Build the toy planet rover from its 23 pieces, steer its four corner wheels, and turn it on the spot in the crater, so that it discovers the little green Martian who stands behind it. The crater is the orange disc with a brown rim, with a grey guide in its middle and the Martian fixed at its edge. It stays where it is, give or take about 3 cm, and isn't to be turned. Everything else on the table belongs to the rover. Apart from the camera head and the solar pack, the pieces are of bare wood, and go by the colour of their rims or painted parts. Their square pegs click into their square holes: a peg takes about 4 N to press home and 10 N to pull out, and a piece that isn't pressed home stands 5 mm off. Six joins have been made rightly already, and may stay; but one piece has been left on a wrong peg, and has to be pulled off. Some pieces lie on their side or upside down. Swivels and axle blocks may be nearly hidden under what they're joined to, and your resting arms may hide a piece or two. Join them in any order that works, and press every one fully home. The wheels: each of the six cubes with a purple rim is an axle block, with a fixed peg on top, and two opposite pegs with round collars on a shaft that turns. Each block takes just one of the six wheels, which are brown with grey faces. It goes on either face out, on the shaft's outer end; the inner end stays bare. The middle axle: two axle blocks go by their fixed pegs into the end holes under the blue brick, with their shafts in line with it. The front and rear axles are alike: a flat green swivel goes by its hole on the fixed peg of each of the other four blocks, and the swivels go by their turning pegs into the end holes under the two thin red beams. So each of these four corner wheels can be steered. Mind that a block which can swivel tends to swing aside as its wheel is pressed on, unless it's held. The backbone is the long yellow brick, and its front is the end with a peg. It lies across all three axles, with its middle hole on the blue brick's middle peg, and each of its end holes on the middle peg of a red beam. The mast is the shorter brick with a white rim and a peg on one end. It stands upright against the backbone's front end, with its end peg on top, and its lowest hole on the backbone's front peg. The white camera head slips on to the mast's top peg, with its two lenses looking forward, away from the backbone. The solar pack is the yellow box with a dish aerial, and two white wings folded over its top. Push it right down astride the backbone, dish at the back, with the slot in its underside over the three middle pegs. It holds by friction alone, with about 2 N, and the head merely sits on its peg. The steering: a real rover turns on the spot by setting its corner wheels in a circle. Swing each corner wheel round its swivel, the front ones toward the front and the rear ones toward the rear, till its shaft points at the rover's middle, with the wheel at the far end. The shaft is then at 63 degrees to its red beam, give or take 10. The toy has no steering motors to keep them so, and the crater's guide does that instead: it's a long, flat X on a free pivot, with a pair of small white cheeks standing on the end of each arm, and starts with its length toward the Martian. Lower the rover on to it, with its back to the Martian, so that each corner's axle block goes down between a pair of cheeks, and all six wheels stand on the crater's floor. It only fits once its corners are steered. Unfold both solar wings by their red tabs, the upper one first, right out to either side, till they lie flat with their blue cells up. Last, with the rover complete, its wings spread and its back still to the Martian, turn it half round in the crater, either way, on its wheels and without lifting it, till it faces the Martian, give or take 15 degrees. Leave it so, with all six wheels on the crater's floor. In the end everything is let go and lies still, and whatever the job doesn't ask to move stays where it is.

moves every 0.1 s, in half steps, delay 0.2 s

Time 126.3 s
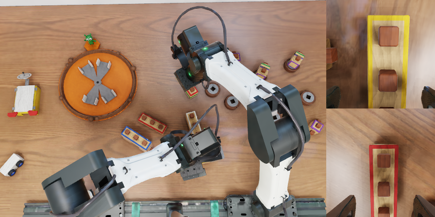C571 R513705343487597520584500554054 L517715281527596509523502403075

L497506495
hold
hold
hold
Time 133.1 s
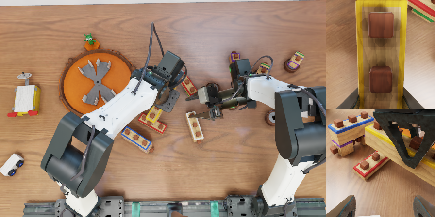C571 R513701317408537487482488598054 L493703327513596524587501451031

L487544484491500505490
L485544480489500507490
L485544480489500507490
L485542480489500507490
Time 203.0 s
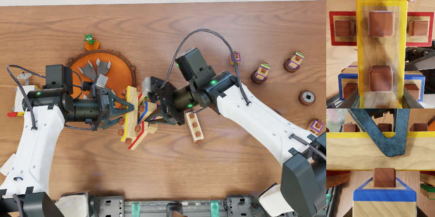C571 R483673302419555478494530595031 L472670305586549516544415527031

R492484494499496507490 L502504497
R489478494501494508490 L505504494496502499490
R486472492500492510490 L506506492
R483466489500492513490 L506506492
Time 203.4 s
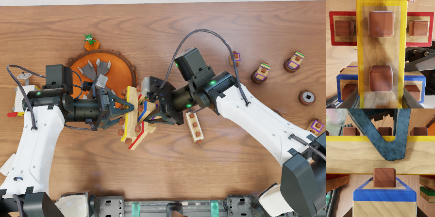C571 R482673302419554478494529595031 L472670305586549516544415527031

R483460486500490516490 L507508491496502499490
R481456485502490517490 L509510489494504498490
R477450484502488520490 L511510486491504498490
R475444483504486521490 L513512487493504499490
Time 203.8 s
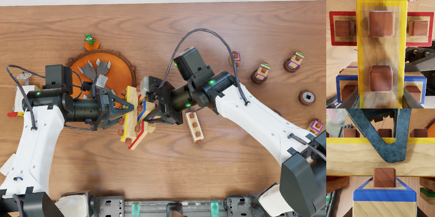C571 R481673302419554478494529595031 L472670305586549516544415528031

R475440480503486522490 L514512486493506499490
R472436480503484525490 L515514484491506498490
R469430478503484525490 L516516482491506498490
R467426477506482528490 L516516482491506498490
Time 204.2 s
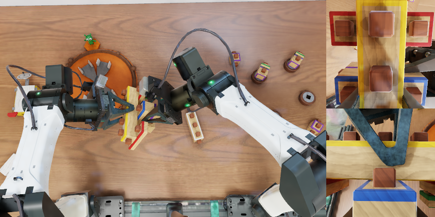C571 R481672302419554478494530595031 L472670304586549515544414528031

R466422475508480529490 L518516481490508497490
R469422475508480529490 L518516481490508497490
R467422477508480529490 L518514481491506498490
R467420477506480531490 L518514481492508497490
R469420475506480531490 L518514481491506498490
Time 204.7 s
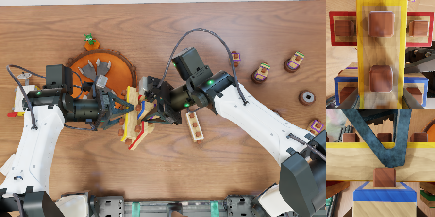C571 R481673302419554478494531595031 L472670304586549515544415528031

R469420475508480529490 L518514481492506497490
R469420475508480529490 L518514481491506498490
R467420477508480529490 L519514479490508497490
R467420477506480531490 L518514481490508497490
R467420477506480531490 L518514481491508498490
R470428476506482528490 L514510486494506498490
R472434480506484525490 L510506490496504499490
R478448483505486519490 L505504494497502500490
R484460488503490515490 L501500498500500500490
R488472493504492511490
R492484497502496507490
R495490496502498504490
R498498499502498501490
hold
R498496499
R498496499502498501520
R498496499502498501520
R498496499502498501517
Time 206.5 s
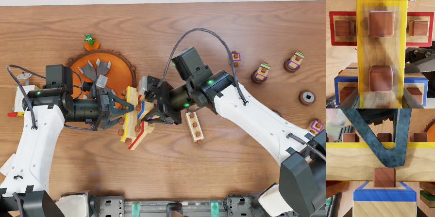C571 R481672302419554478494531595033 L472670305586549515544415529031

hold
R501504498
R501504498
hold
R501504498
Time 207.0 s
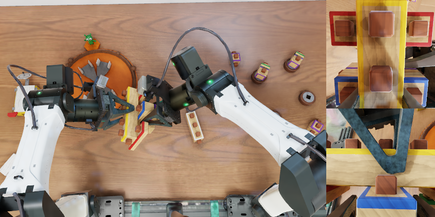C571 R480672302419554477493530595050 L472670304585550515544415529031

R501504498
R501504498
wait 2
R513496503
R526488505
R544472515
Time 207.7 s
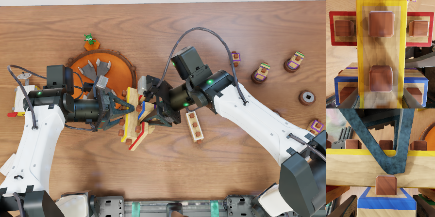C571 R480672301419554477493530595050 L472671304585550515544415529031

R559452529505502504500
R565436537509502507505
R565428534513500510505
R549414529515498510522
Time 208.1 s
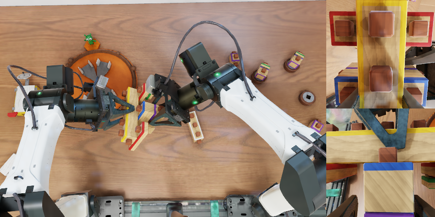C571 R489669302421556474495537593052 L472670304586549515544415529031

R536404526518498509520
R523430536520504503510
R520468549519512495500
R528536574516528480500
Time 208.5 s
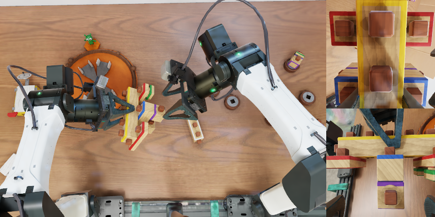C571 R495656306420555476493532595074 L472670304586549515544415529031

R536586600519540466500
R555626615515556458500
R572654616508566455500
R591656618508578455500
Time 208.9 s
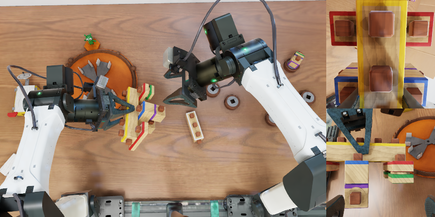C571 R496662319421562496507515599074 L472670304586549515544415529031

R603650618508586458500
R623636612511598463500
R641628609515606468500
R663612591517616478500
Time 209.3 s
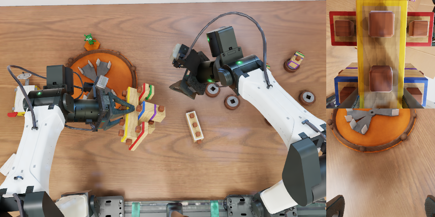C571 R506683338436571531542498591074 L472670304586549515544415529031

R678600578520622485500
R692578547525626494500
R701558527529626502500
R707538493531626509500
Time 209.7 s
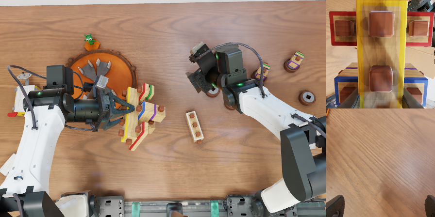C571 R524696352466562570581482556074 L472670304586549515544415529031

R709522472536624516500
R700512444539618521500
R692508425540612524500
R658532426529590521500
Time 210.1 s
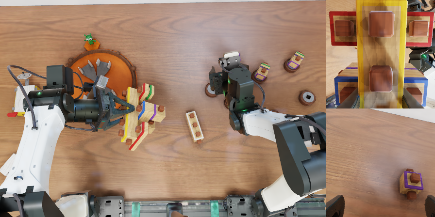C571 R549698351506540591599484501074 L472670304586549515544415529031

R625552436523572516500
R585570450510550510500
R561574459499534504500
R545544472499524502500
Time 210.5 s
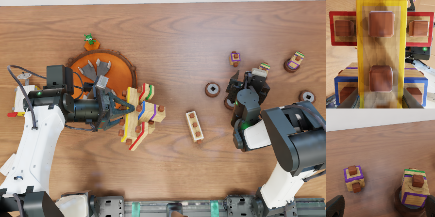C571 R564704344533527590594496467075 L472670304586549515544415529031

R537518479499520502500
R535500482502518501500
R534496483503516502500
R531496484502516501500
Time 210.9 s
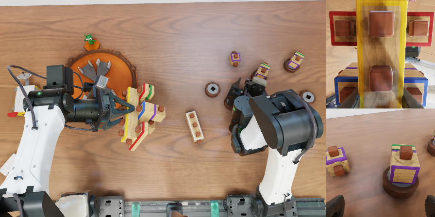C571 R566710343536529589593496463074 L472670304586549515544415529031

R531498484502516501500
R524496489503512500500
R516494492503508500500
R508496496
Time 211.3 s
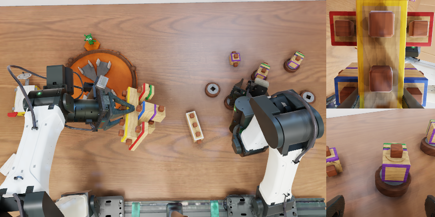C571 R569710341540529587591496459075 L472670304586549515544415529031

hold
hold
hold
hold
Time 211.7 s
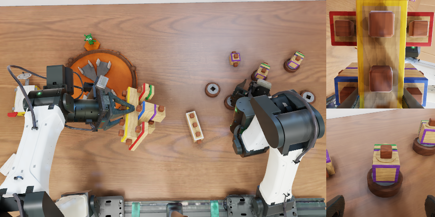C571 R570710341542528586590496457074 L472670304586549515544415529031

R504500511
R509500520
R517502539503500500500
R517506556
R516514561
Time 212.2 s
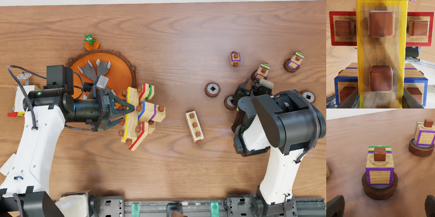C571 R573709342545527585589498454075 L472670304586549515544415529031

R512518558498492499500
R506520551497492498500
R501522544496490499500
R495518529494490498500
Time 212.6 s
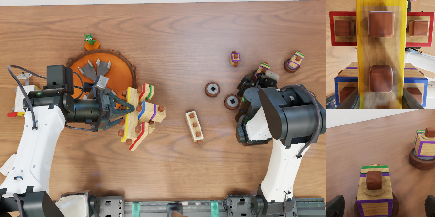C571 R577710351546525585588500452075 L472670304586549515544415529031

R491512521496492499500
R489510514497492498500
R489510514497492498500
R489510514497492498500
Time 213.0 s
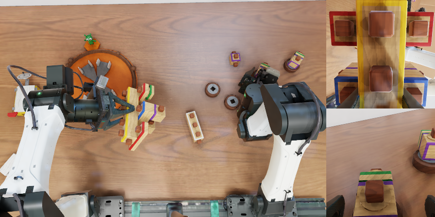C571 R578711352545526585588500453075 L472670304586549515544415529031

R489508514497492498500
R491506511498494499500
R495504506
R498506503
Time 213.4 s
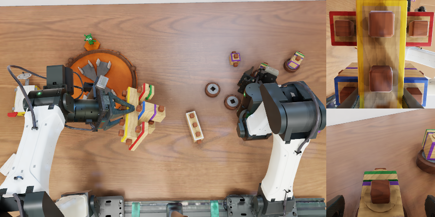C571 R577711354543526586589499455075 L472670304586549515544415529031

hold
hold
hold
hold
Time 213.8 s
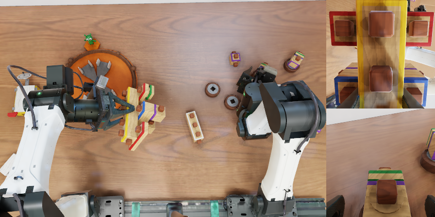C571 R576712354542526587590498456075 L472670304586549515544415529031

R501500498500500500460
R501500498500500500460
R501500498500500500460
R501500498500502500464
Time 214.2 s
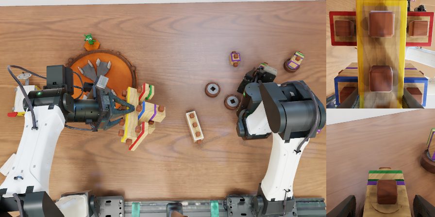C571 R576712354542526587590498456035 L472670304586549515544415529031

R501500498500502500470
R501500498500500500470
R501500498500500500470
hold
